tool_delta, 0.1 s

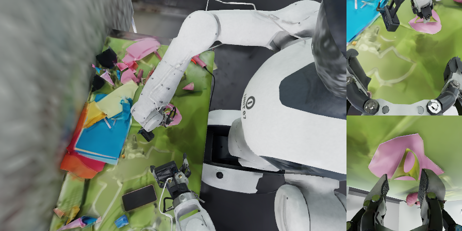R -41 833 224, 22 95 23, -70 -1 72, 47. L -22 689 11, -35 50 80, 92 0 40, 119. Camera 869, 0 97 26, 100 0 0

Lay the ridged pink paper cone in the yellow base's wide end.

R477504474501505507501 L500500500500500500501
